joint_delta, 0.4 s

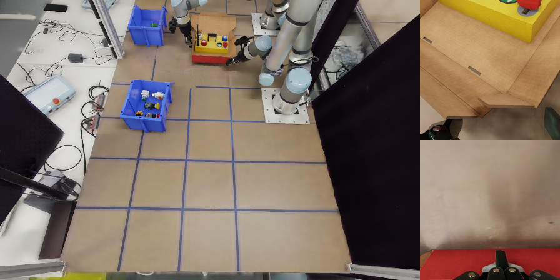R joints 105 -56 87 -111 -87 18, 565 -64 48, -20 1 -98, -4 -100 0, 0. L joints -108 -105 -159 28 76 37, 298 63 34, 43 -40 -81, -82 -55 -17, 88. Camera 465 1133 1020, -3 -46 -89, -100 -1 3

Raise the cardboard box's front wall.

R500500500500500500501 L455533568376551459500
